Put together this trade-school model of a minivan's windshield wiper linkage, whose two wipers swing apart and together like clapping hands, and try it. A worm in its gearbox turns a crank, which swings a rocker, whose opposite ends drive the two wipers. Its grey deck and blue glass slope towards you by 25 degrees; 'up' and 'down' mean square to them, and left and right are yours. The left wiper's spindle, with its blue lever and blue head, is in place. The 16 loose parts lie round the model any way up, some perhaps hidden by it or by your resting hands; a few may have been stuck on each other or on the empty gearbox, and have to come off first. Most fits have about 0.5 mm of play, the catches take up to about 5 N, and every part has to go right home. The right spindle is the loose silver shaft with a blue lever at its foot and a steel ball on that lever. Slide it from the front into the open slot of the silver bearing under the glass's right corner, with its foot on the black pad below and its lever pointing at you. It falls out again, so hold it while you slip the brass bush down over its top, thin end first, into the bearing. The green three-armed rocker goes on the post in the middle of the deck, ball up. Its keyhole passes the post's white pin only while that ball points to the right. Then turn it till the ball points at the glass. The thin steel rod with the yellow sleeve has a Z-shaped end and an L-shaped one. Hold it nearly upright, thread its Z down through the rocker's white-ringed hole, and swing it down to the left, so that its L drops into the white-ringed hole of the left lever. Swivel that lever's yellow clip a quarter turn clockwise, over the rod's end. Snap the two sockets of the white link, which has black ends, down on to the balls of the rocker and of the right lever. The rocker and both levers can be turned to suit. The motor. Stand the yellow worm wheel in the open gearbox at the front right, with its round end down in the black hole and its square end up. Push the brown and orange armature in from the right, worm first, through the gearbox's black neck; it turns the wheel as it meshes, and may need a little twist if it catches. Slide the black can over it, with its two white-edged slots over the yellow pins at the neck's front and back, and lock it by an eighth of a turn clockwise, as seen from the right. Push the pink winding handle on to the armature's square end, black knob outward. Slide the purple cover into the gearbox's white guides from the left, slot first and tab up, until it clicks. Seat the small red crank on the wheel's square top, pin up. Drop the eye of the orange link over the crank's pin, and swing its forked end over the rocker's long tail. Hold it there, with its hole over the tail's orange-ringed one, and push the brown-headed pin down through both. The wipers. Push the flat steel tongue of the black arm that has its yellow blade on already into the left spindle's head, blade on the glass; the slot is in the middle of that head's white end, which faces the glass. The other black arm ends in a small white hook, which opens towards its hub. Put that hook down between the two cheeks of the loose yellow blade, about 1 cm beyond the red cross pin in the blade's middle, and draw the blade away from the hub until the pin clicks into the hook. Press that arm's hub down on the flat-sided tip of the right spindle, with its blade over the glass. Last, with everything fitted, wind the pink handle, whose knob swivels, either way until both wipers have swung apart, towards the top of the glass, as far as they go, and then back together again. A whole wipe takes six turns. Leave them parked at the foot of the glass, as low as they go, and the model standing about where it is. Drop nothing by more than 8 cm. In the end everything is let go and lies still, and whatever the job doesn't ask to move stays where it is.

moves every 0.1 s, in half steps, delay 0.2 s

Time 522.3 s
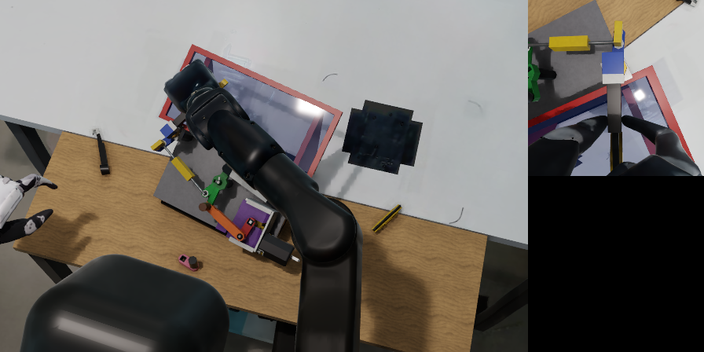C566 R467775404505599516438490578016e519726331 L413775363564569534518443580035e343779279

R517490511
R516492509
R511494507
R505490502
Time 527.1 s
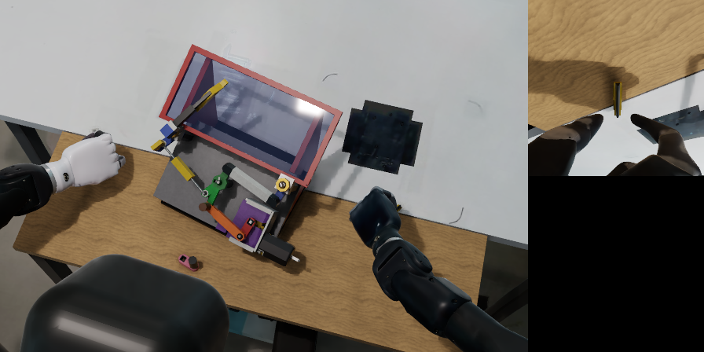C566 R551813369537586535434498575026e585753289 L420822404483576562597501524031e358769332

R500534494 L501512504
R499534492 L501506502e501486510
R499522503 Le499482511
R499518504
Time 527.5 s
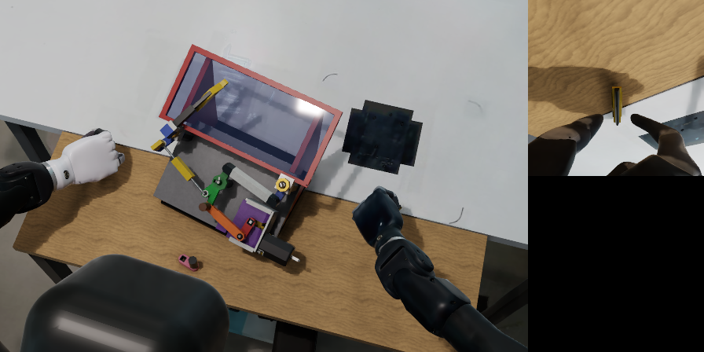C566 R553818370537586535434498575026e584758289 L420824406483576563597501524031e360770333

R499518504 L497496503
R499518504e494522496
R499516504e494524496
R497518497
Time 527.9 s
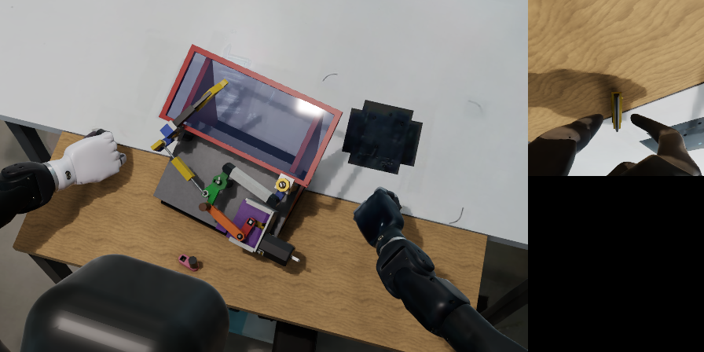C566 R554820372536586535434497575026e584760289 L420825406483576563597502524031e360768334

R496516493
R495508498
R497504497
R497504499
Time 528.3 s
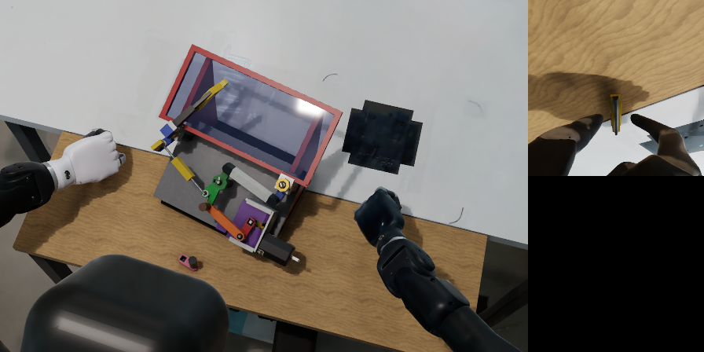C566 R554822372536586535434497575026e583762289 L420824406483576563597502524031e360768334

hold
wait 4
R503506501 L499506503
R506512504 L498512507
R506516504 L499516509
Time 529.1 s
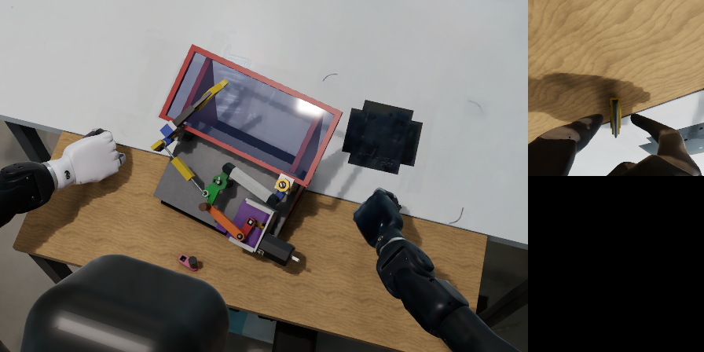C566 R554822372536586535433497575026e583763289 L420825406483576563597501524031e360768334

R504516505 L502518506
R501512504 L503514503
R503510503 L503512503
R503510503 L502512506e507496508
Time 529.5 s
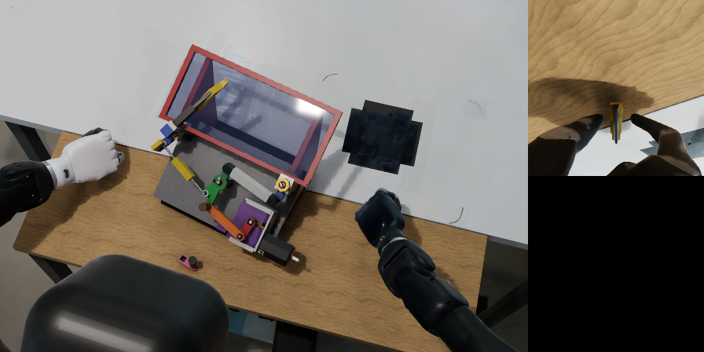C566 R555825373536586535434497575026e582764289 L419827408483576562597501525031e361769335

R503508503 L501510504e508494510
R501508502 L501510502
R501504502500500500484 L500508500498500501484
R500504500500500500484 L500508500498500501484
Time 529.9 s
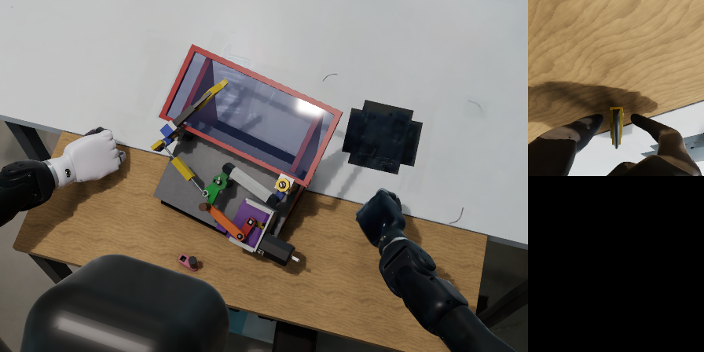C566 R555827374536586535434497575026e582765289 L420828409484576563597501524031e362769336

R500500500502500499481 L501506497498500501482
R500500500500500500487 L503504497500500500488
R500500500500500500493 L503504497500500500494
R503500501500500500493 L503504497500500500494
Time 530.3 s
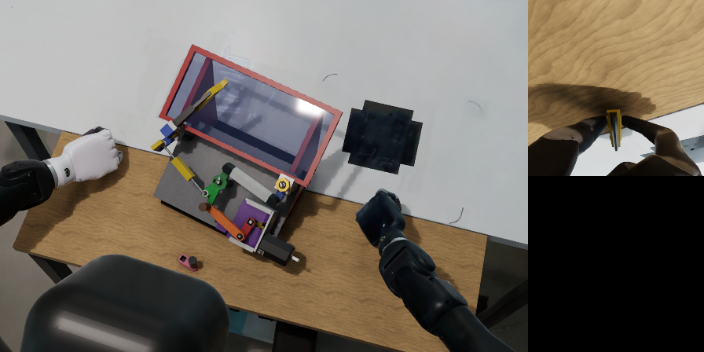C566 R555827374536586535433498574011e581765289 L419828409483576563597501525010e362769336

R500500500500500500493 L504502499500502500494
hold
hold
hold
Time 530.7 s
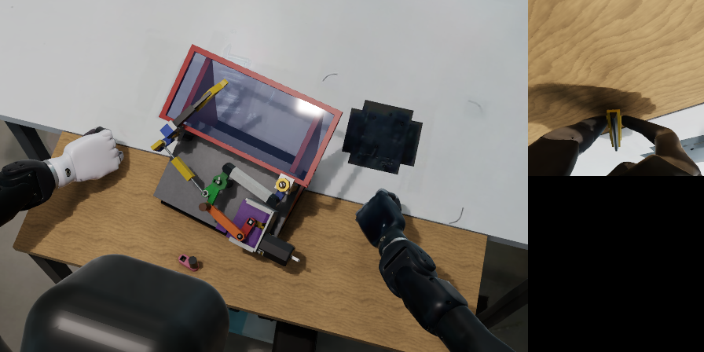C566 R555827374536586535433497574011e581765289 L419828409483576563597501524010e362768336

hold
R500494500 L500494500
R500488500 L502488499
R500478500 L500478500
R503468501 L496470501
R505464502 L493464504
R505462502 L496462506
R505474502 L497474503
